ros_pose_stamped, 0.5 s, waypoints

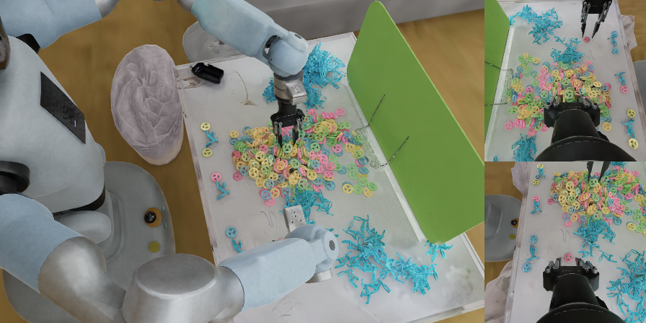R 511 -250 20, 0 29 -96, 100 0 0, 45. L 601 26 61, 1 -30 -95, -100 -1 -1, 37. Camera 344 -481 1005, 11 45 -89, 97 -23 0
right_pose: {position: {x: 0.5111, y: -0.2498, z: 0.0196}, orientation: {x: -0.699, y: -0.700, z: -0.103, w: 0.106}}
right_gripper: {position: 0.0448}
left_pose: {position: {x: 0.6007, y: 0.0259, z: 0.0609}, orientation: {x: 0.700, y: -0.697, z: 0.113, w: 0.104}}
left_gripper: {position: 0.0374}

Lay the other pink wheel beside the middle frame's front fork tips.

right_pose: {position: {x: 0.5123, y: -0.2484, z: 0.0123}, orientation: {x: -0.698, y: -0.700, z: -0.108, w: 0.105}}
right_gripper: {position: 0.0184}
left_pose: {position: {x: 0.6006, y: 0.0259, z: 0.0608}, orientation: {x: 0.700, y: -0.697, z: 0.113, w: 0.104}}
left_gripper: {position: 0.0384}
